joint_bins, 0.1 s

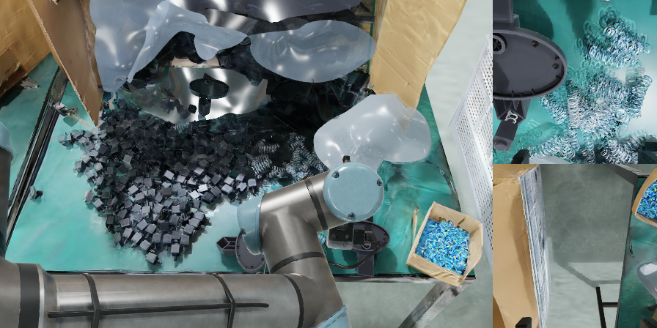R joints 44 -127 111 -96 -71 -41, 372 -542 411, 47 -1 -88, 2 100 0, 88. L joints 16 -58 93 -137 -62 -65, 445 -116 87, 50 -4 -87, 8 100 1, 88. Camera -1 -4 842, 56 7 -82, 4 -100 -5

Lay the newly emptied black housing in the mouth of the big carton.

128 128 128 128 128 128 255 129 127 130 126 125 135 255
